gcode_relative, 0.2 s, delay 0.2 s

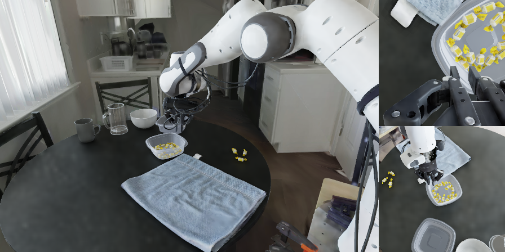R 734 -234 118, 12 -7 -99, 85 51 7, 20. Camera 125 546 562, 53 -75 -40, -82 -57 -2

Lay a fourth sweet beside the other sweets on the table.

G91 G1 X11.5 Y6.3 Z0.0 A-0.5 B-0.2 C-0.1 S19.8
